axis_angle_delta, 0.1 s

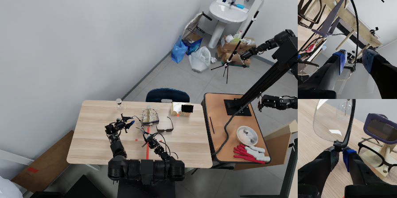R 325 32 118, 75 65 -13, 66 -73 16, 5. L 398 115 209, 54 -82 -20, 60 21 77, 23. Camera -117 7 1362, 53 -1 -85, 3 -100 3

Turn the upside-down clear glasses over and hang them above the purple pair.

right position: -1.2 -2.2 1.5; rotation: -0.75 -0.62 0.22 9.4; gripper: 0.0
left position: -1.8 1.8 0.3; rotation: 0.92 -0.39 0.06 7.0; gripper: 6.5
